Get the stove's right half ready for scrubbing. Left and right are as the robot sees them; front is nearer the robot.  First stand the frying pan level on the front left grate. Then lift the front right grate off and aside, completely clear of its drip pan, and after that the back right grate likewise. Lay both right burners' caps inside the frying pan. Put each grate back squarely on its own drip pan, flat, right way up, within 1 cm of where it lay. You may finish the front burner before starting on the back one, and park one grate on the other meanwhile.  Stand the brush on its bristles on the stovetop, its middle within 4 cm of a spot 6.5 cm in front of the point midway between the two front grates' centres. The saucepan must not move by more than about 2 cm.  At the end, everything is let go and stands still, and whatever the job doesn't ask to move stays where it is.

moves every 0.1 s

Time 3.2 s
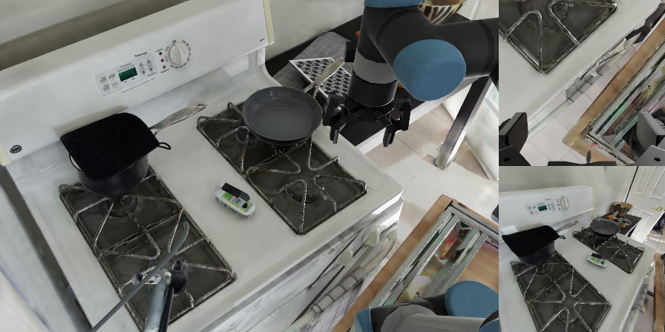C549 R554660401501600495600499491085

R500504511499499501460
R501508521498499503460
R501516544497497506460
R502523563496496509490
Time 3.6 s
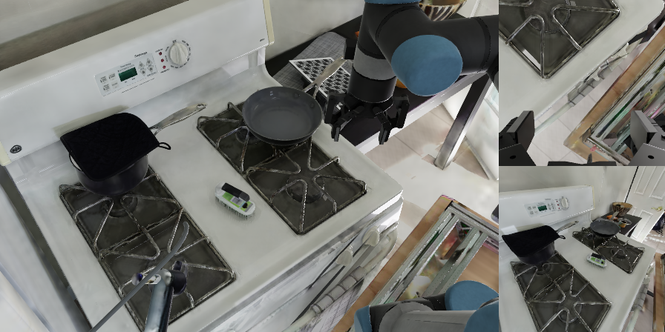C549 R554661406499600494600501492068

R503530582494495511465
R504535595493494513479
R504538604493493514493
R504540608493493515495
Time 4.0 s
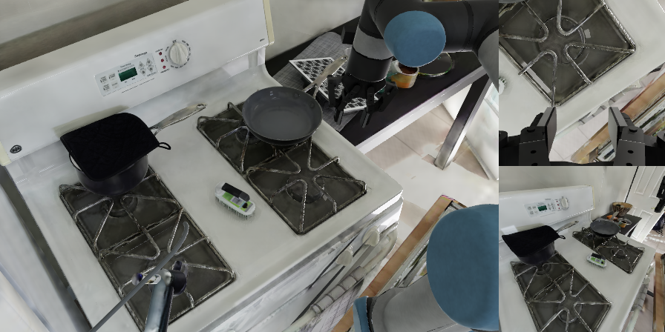C549 R555669427489599488599511497041

R505541610493493515500
R505542611492493515500
R505541608492493515500
R505540605492493515500
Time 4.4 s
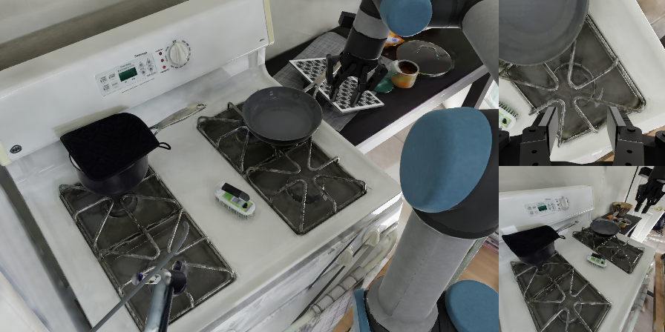C549 R555678454478596481597523502040

R504537596493493513500
R504535587494494512500
R503530574495495510500
R503526563495496509500
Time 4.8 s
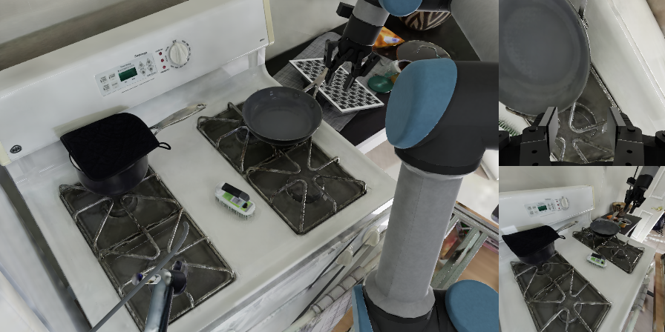C549 R556686476469592475594533505040

R502520548496497507500
R502516536496498505500
R501511523497498504500
R501508513498499502500
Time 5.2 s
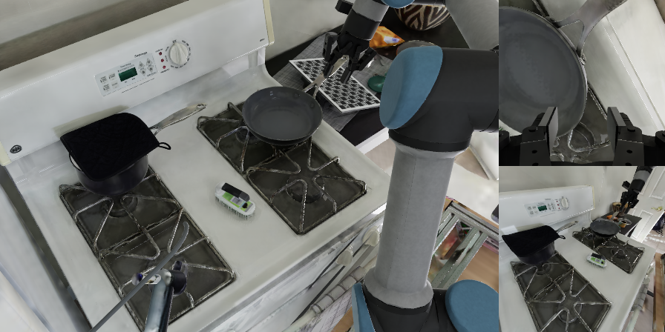C549 R556689486466590472592537507040

R501505506
R500504503
R500503501
R500502500
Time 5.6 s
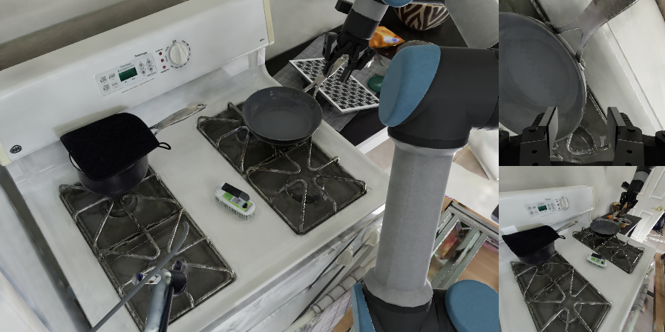C549 R556690487465589472592538507040

R500502499
hold
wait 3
R496511496
R492522493
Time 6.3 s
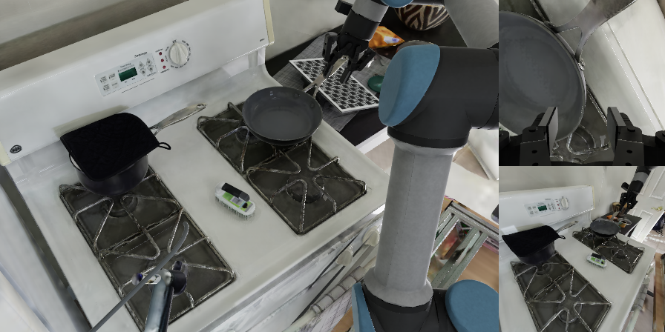C549 R556691487465589471592538506040

R487533489
R483541486
R482542485
R481542485
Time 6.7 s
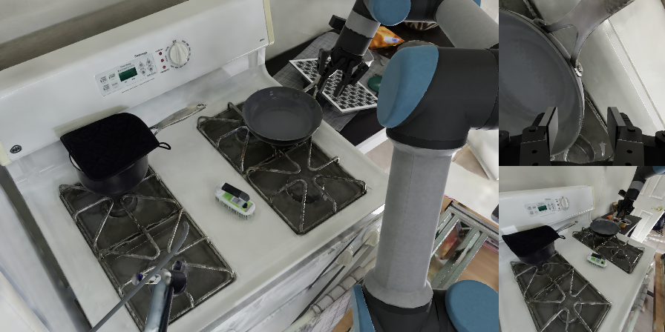C549 R553701484465589471592538506040

R483537486
R484532488
R487526490
R489521492
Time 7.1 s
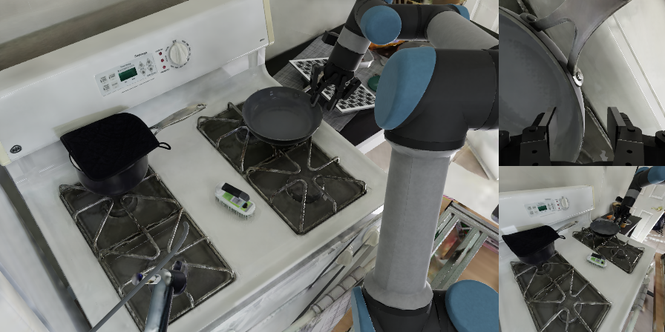C549 R550709481465589471592538506040

R492515494
R494510496
R495506498
R497503499
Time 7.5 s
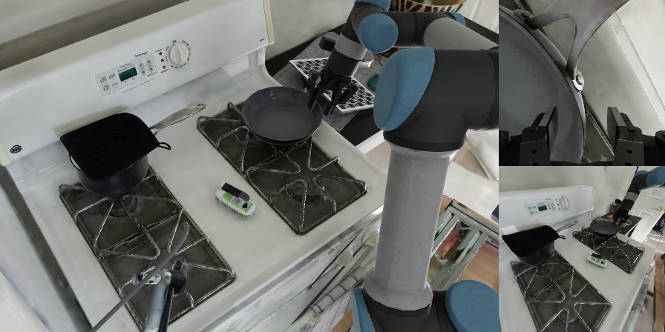C549 R548712480465589471592538506040

R497502499
R498501500
R498501500
hold
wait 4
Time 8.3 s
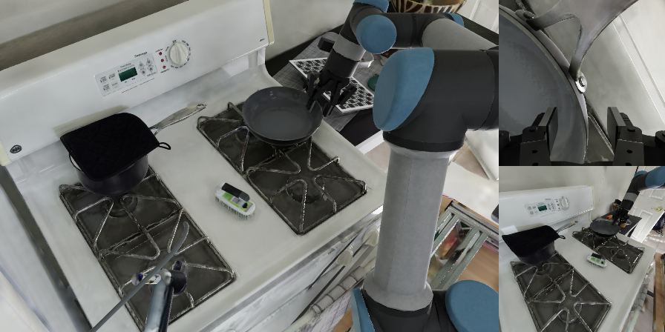C549 R548713480465589471592538507040

R500499500500499500460
R501499500500499500460
R501499500500499500460
hold
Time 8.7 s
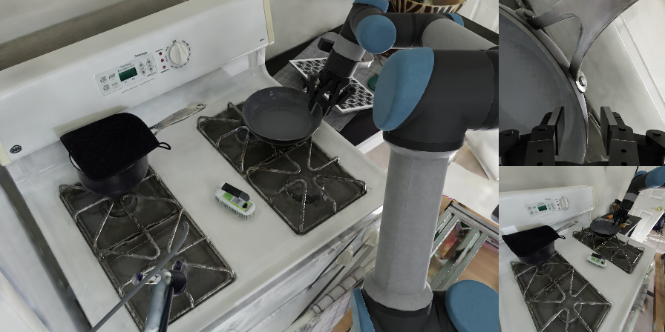C549 R548713480465589471592538507023

R501498500500500500470
R500498500500500500484
R503489496500500500493
R506480492500500500492
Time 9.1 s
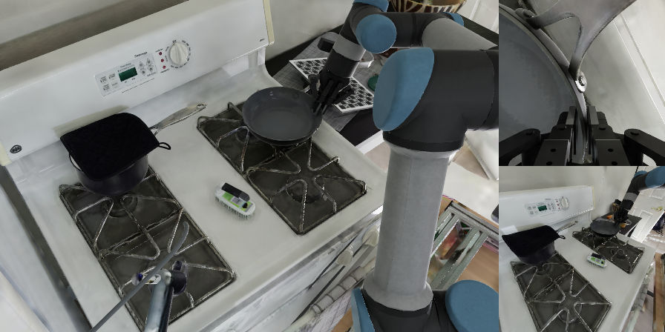C549 R548712479465589471592538507008

R507468480500502500492
R507458470501503500492
R496461452501509500492
R485467437501515500492
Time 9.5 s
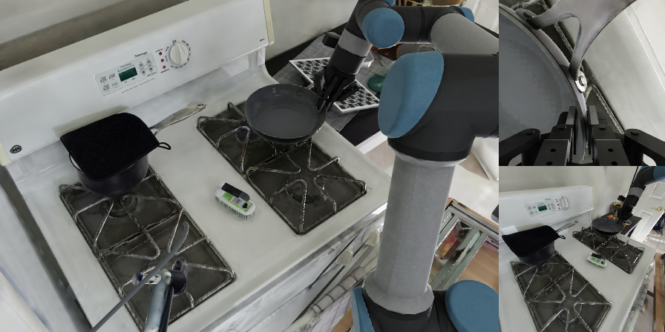C549 R549705472465589471592538505008

R473476424501520500492
R465482416501523500492
R460487411501525501492
R458489409501526501492
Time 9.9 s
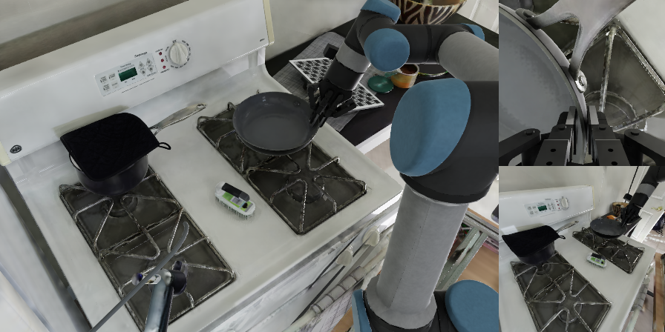C549 R542700453461589478592538488008

R456491408501526501492
R455492408501526501492
R452493409501526501492
R450494410501526501492
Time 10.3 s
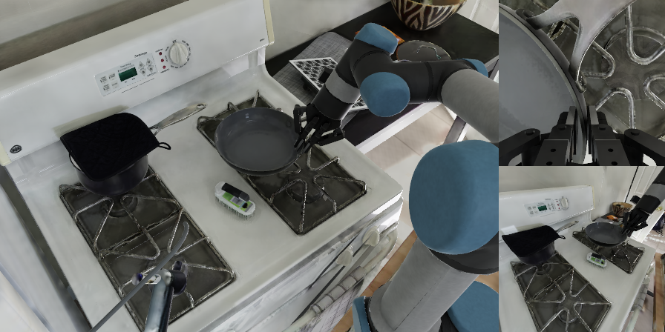C549 R532698434457589486588538471008

R448495411501524501492
R446496412501522501492
R443497414501520501492
R441498415501519501492
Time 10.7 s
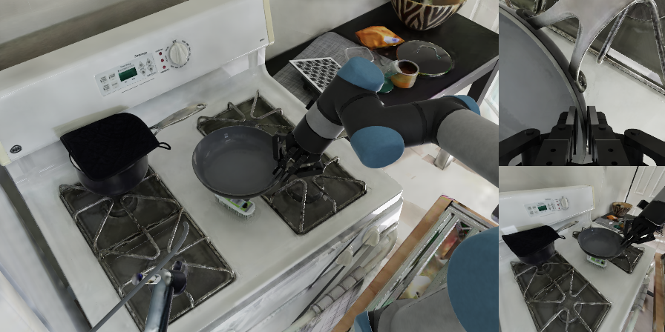C549 R518698410455589496580538453008

R439499417501518501492
R437500418501518501492
R436500419501518501492
R435500420501518501492
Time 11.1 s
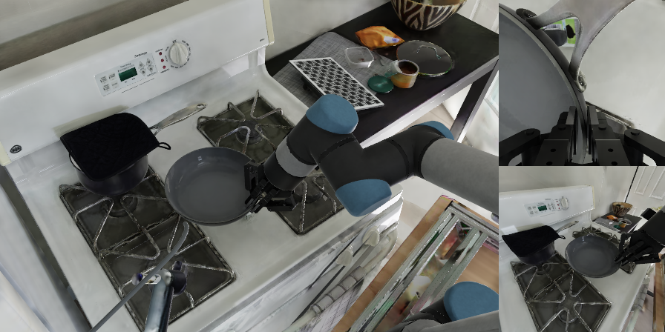C549 R503698391456590503572537441008

R435500420501518501492
R434501420500518501492
R436502422500517501492
R438503425500517502492
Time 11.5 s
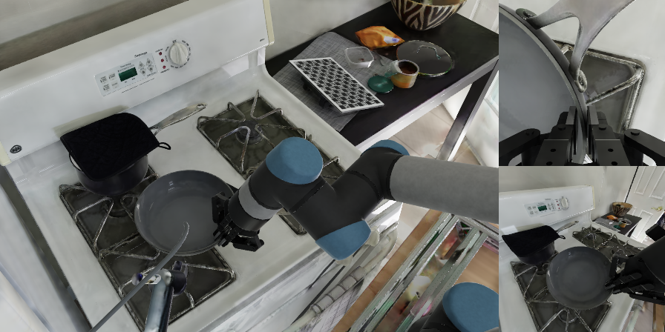C549 R490699374457590509564537432008

R447513436501514502492
R455523446501512502492
R468532463501508502492
R479537476501505502492
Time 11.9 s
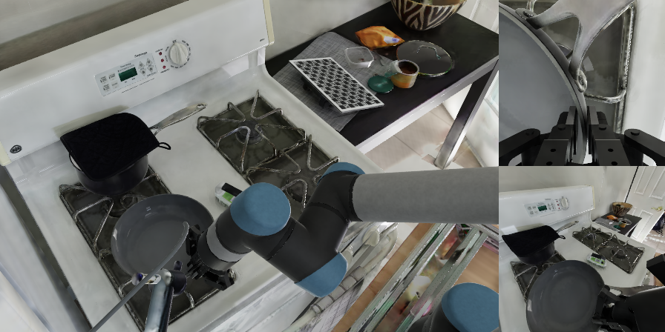C549 R477704358458590514555537425008

R487532486501503501492
R493528493
R497518496
R498511498
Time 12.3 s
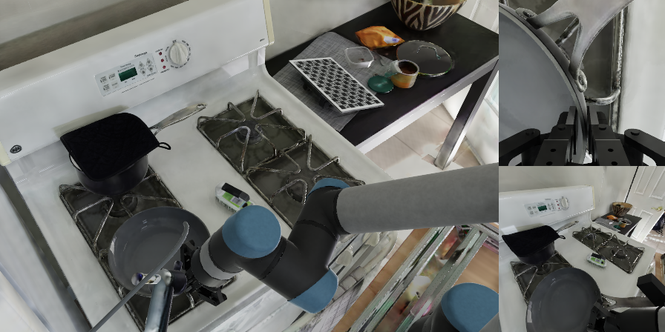C549 R474711356458590515554538425008

R499505499
hold
hold
hold
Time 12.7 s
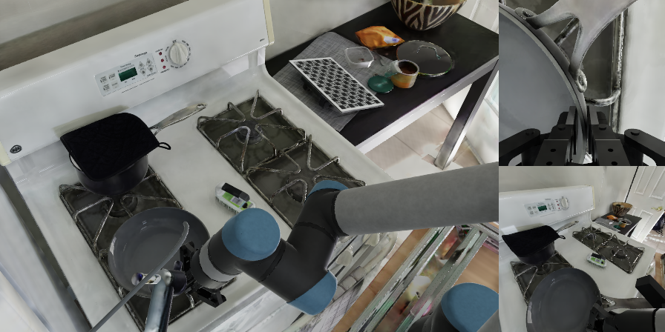C549 R474712356458589516553538425008

hold
hold
hold
hold
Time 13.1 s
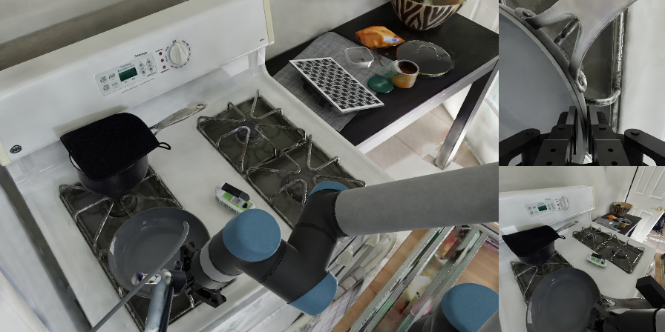C549 R474712356458589516553539425008

hold
R501501500499500500540
R501501500499500500540
R505491498499500500540
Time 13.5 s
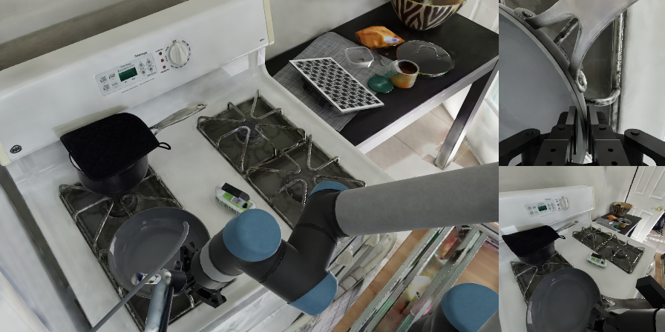C549 R474712355458589516553538424012

R510481496500500500540
R518462493501493498540
R526445491502486497540
R532437495504476495540
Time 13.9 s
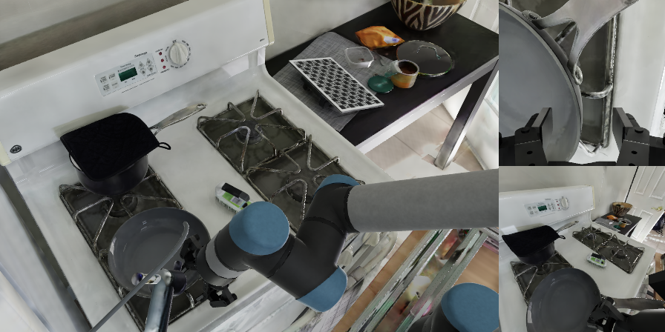C549 R478705354458590514557538427050

R536434499505469493537
R542446519506462492532
R547459537507458491521
R553474559508454490507
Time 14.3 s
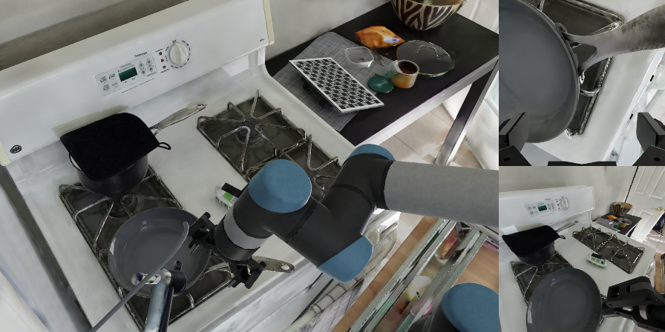C549 R486694356461592507576536445084

R557485575508451489500
R560494585508449489500
R562501591508447488500
R564507595508446488500
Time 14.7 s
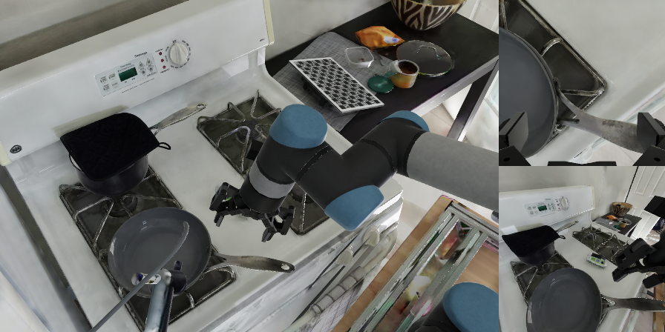C549 R501692376471596499595529487085

R566512598509445488500
R567517599509445488500
R568520600509444487500
R566522596508446488500
